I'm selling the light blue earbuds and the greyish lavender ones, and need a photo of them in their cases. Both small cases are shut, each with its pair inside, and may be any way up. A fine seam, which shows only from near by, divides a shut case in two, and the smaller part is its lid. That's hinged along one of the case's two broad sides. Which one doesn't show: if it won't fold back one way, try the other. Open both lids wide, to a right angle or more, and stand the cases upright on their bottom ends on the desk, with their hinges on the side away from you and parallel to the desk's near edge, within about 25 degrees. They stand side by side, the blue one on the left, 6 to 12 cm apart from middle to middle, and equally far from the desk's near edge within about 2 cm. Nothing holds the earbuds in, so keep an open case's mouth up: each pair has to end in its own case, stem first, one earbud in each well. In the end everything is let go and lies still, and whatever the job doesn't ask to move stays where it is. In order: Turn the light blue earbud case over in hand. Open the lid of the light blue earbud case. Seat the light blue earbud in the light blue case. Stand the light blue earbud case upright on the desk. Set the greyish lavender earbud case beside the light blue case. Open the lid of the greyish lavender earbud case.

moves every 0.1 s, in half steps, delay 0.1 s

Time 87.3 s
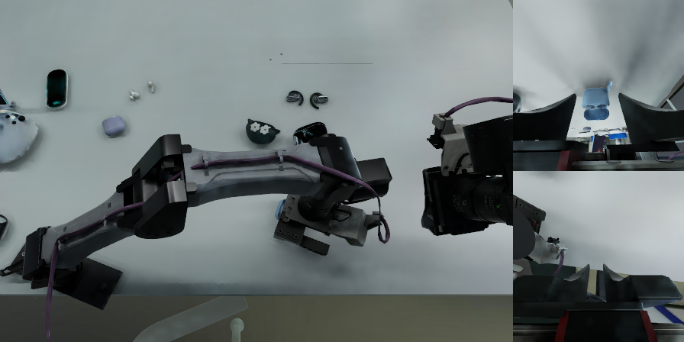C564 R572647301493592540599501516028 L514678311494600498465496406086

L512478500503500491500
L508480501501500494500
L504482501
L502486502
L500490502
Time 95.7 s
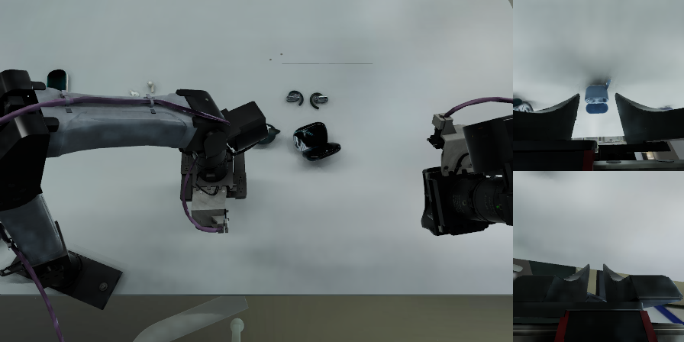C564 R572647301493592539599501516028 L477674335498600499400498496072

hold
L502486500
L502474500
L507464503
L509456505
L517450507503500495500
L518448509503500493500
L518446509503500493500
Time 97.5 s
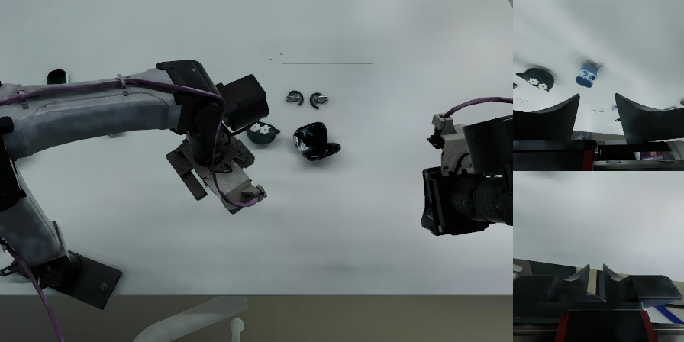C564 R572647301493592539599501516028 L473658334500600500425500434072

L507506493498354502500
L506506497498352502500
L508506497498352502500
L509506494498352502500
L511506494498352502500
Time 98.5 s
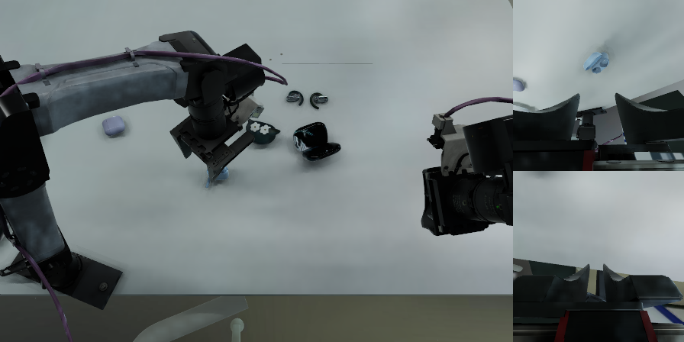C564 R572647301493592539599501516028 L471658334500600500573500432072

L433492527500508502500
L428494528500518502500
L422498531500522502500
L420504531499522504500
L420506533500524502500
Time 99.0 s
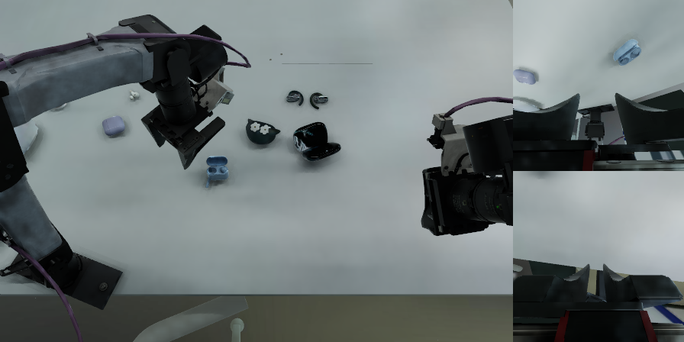C564 R572647301493592539599501516028 L457657340499600499573500432072

L425508537500524502500
L423508539500524502500
L423510539502524502500
L423512537500524502500
L423512535500524502500
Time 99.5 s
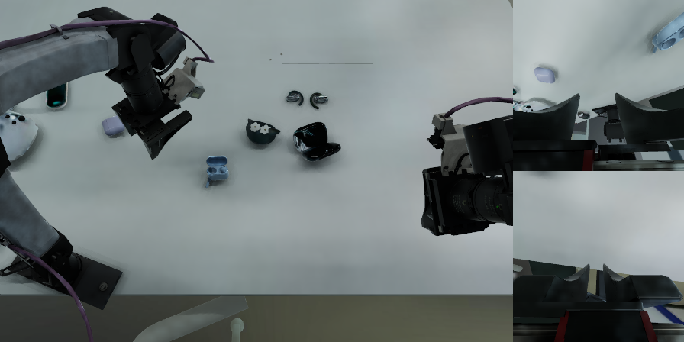C564 R572647301493592539599501516028 L441659347499600498567499425072

L423514537502526502500
L425514537502524502500
L423514537500526502500
L423516537500526502500
L423520537500526502500
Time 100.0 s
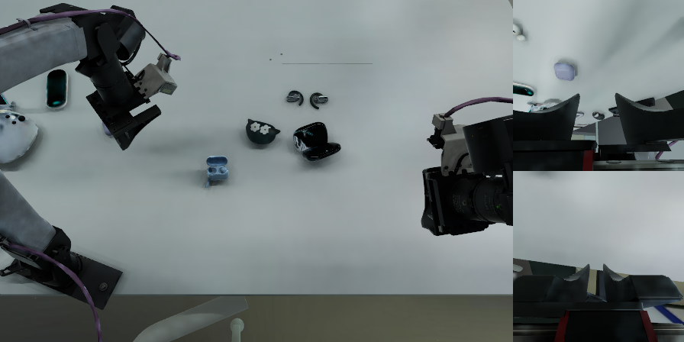C564 R572647301493592539599501516028 L425661354500600499559499420072

L425526535498526502500
L426532532496526503500
L432536529494526503500
L452536518492522503500
L463540512490520504500
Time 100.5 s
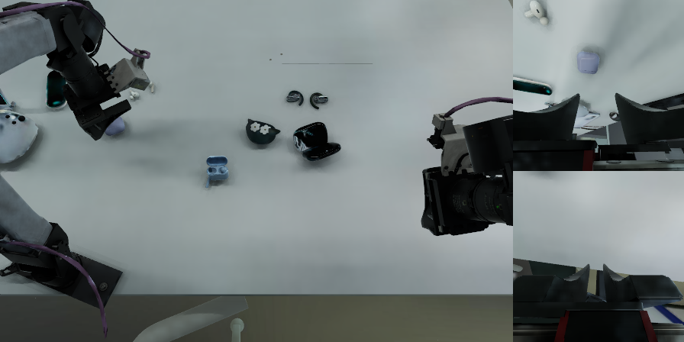C564 R572647301493592539599501516028 L410663361501600502551502414072

L471542511492518503500
L471546509492514503500
L474542504490512504500
L478538504490510504500
L482536503492508503500
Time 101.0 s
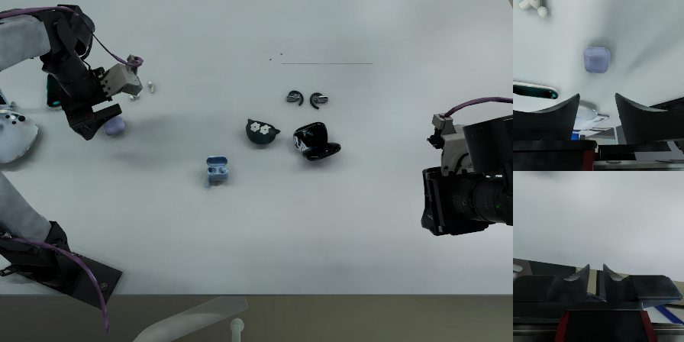C564 R572647301493592539599501516028 L404667364501600502544502410072

L482534503492506503500
L484534501490506504500
L484534501490506504500
L486532500492506503500
L489526498492504503500
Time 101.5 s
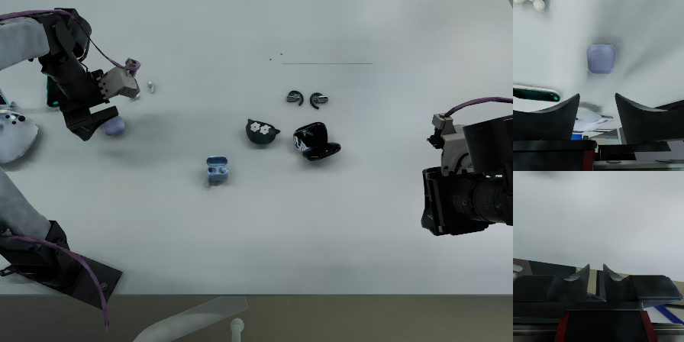C564 R572647301493592539599501516028 L402670365500600502541501409072

L491524495492504503500
L493524495492502503500
L495522495492502503500
L495522495492500503500
L495522495492500503500
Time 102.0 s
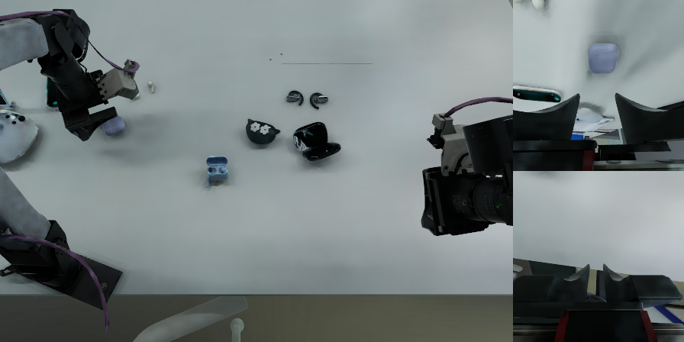C564 R572647301493592539599501516028 L401671366500600502540501408072

L495518497494500503500
L495510497
L496504501
hold
hold
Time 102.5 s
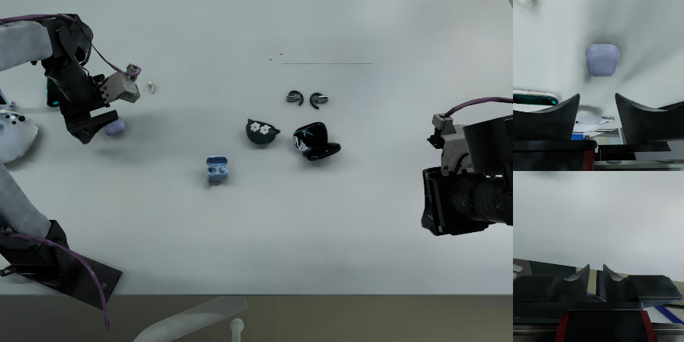C564 R572647301493592539599501516028 L401673365500600499540499408072

hold
hold
hold
L513488504500496500515
L523476506500492500515
L545476515500482500509
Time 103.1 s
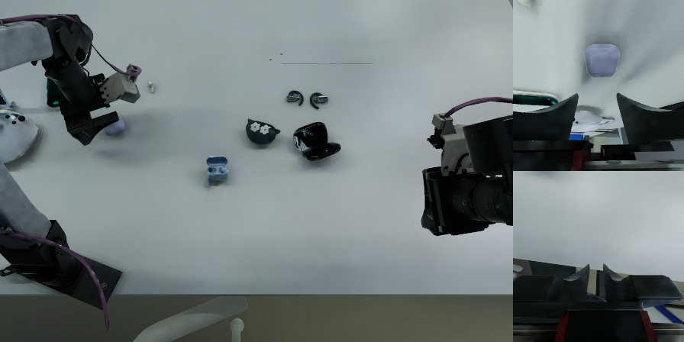C564 R572647301493592539599501516028 L400673365499600498540499408082

L568474529504474499500
L578478534506468499500
L573482527506466499500
L560482523506468499500
L539482516504436499500
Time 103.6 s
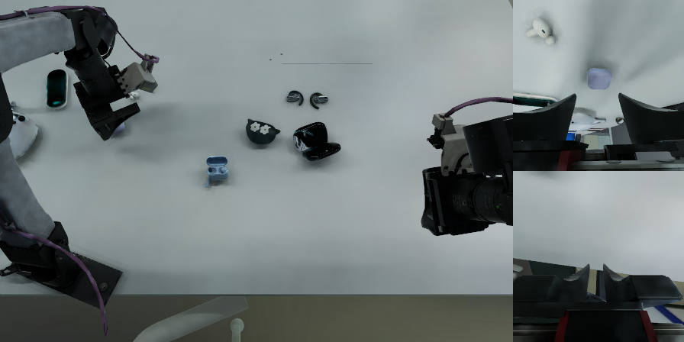C564 R572647301493592539599501516028 L411672368498600498551499414086

L524482512506402499500
L516484512506374499500
L512484510506360499500
L510484511506352499500
L514484510506350499500
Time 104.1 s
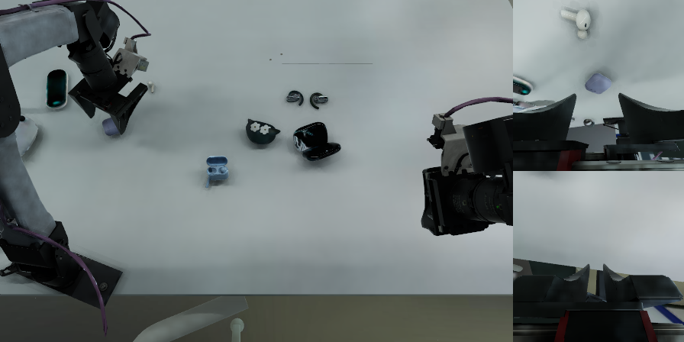C564 R572647301493592539599501516028 L414672368498600498591501458086

L516484512506350499500
L516484512506350499500
L516484512506350499500
L515484508504350499500
L515482504504348499500
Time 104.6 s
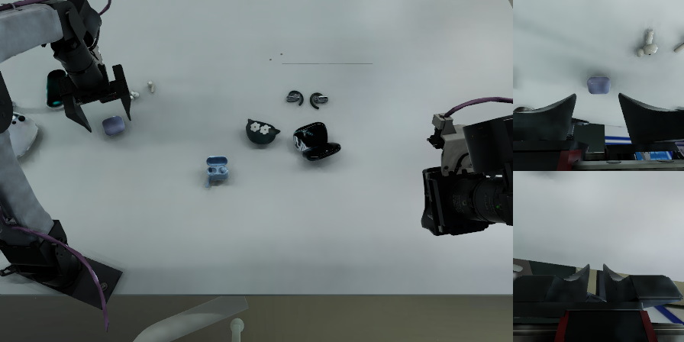C564 R572647301493592539599501516028 L414672368498600497589503545086

L513476508508348501500
L512470512512348500500
L508470515512348500500
L507474515510348500500
L507476515508346501500
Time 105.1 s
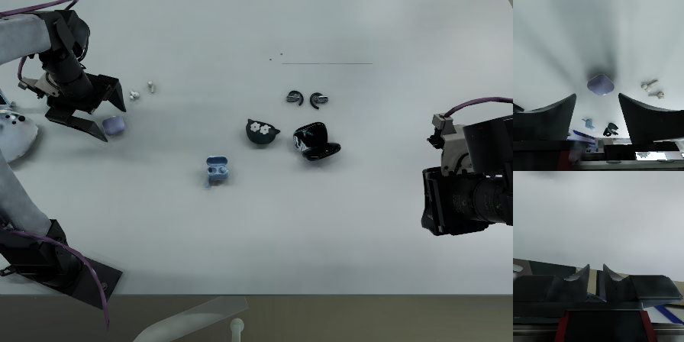C564 R572647301493592539599501516028 L415673367498600495521505598086

L507486515508388497500
L505496515509430494500
L506502511511464490500
L507502503507480491500
L506498501507488491500
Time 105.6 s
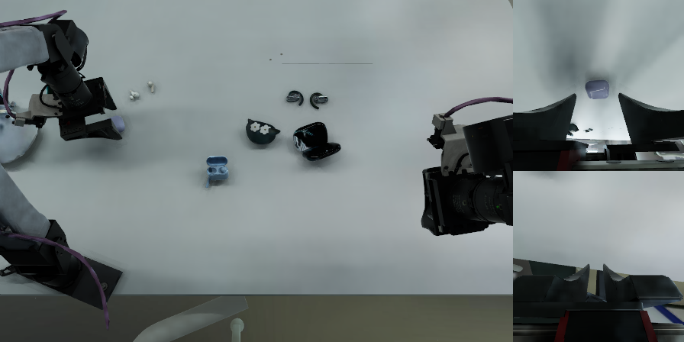C564 R572647301493592539599501516028 L415676369500600497468503595086

L509496505507492491500
L509498503507494491500
L506498501507494491500
L506496499505494493500
L506490501503496493500
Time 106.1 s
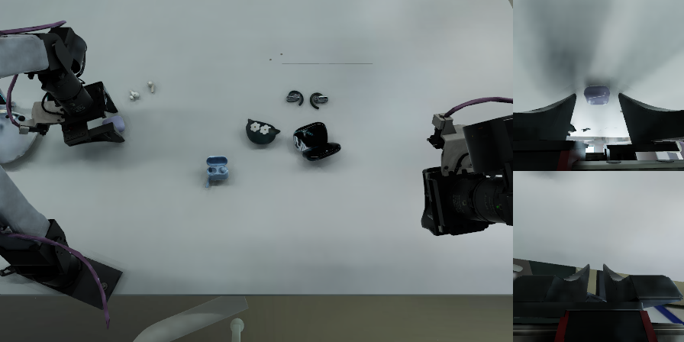C564 R572647301493592539599501516028 L415679369503600499465502594086

L508488501503496495500
L506488501503496495500
L506488501
L506488501
L506488501
L504488501
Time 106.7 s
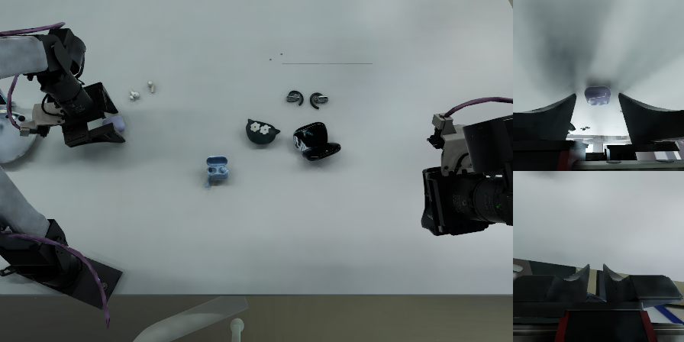C564 R572647301493592539599501516028 L416679369505600500464502593086

L503490504
L503492504
L500496502
hold
hold
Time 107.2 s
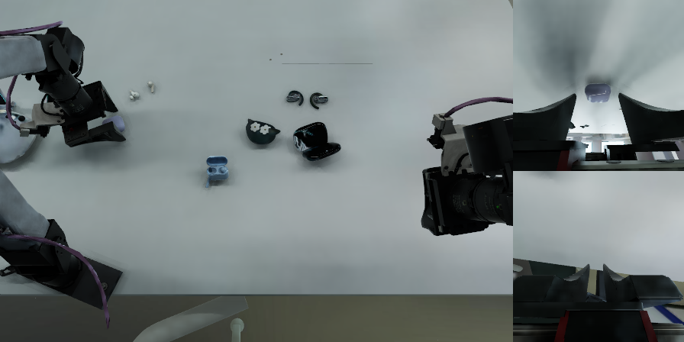C564 R572647301493592539599501516028 L416677369506600501463501593086

R500500502500500500540 L500498500500502502460
R500500500500500500540 L500498500500502502460
R500500500500500500540 L500498502500502502460
R500500500500500500520 L500500502500500500481
R500500500500500500512 L500500502500500500484
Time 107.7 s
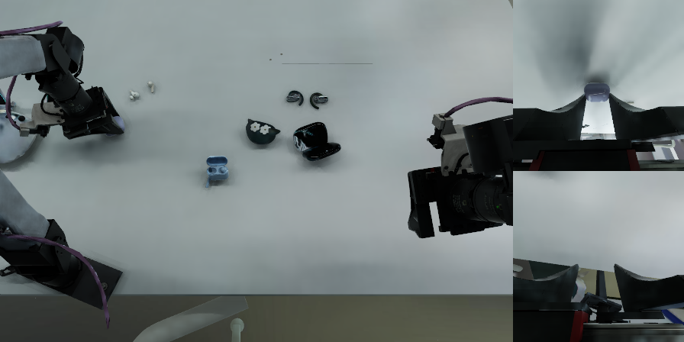C564 R572647301493592539599501516080 L416677369506600501463501593045

L500500502500500500484
L500500502500500500484
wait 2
L508474497499510504490
L515448492498518511490
L521438494499532518490
L521438505506542523490
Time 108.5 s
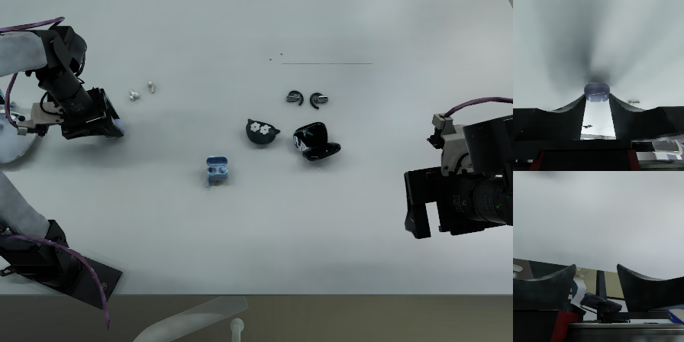C564 R572647301493592539599501516086 L418674366504600495467506594045

L518450499505546528490
L517460491503548530490
L518462489505550532490
L520460489507550533490
L524460486507550533490
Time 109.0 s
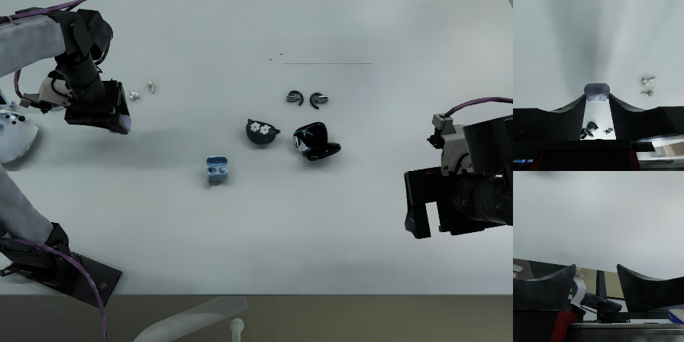C564 R572647301493592539599501516086 L425667363489599495495504600045

L526462486509550533490
L530464483511550533490
L529464481513548532490
L533466480515548532490
L533466480515548532490
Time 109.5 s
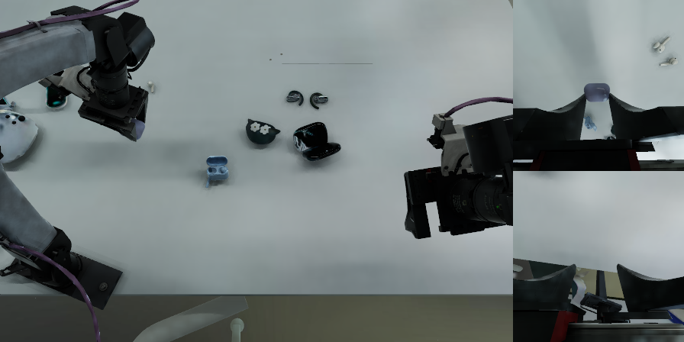C564 R572647301493592539599501516086 L434662356472596505527503596045

L537470478517546532490
L537472478519546531490
L541472477521546531490
L540474473521546531490
L542476473523544529490
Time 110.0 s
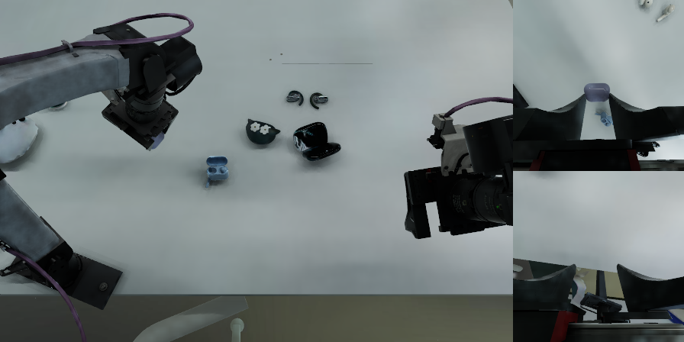C564 R572647301493592539599501516086 L446658348462589524556502583045

L544478475527544528490
L546480474529544526490
L546482474529542526490
L546486474530540523490
L549490476532540523490
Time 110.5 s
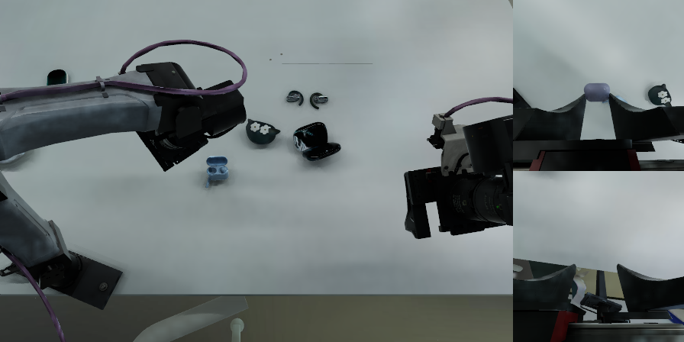C564 R572647301493592539599501516086 L459656339463580547580501561045

L551494476532542523490
L553500477534542523490
L557502477536542521490
L559504476535542519490
L557506477537542516490
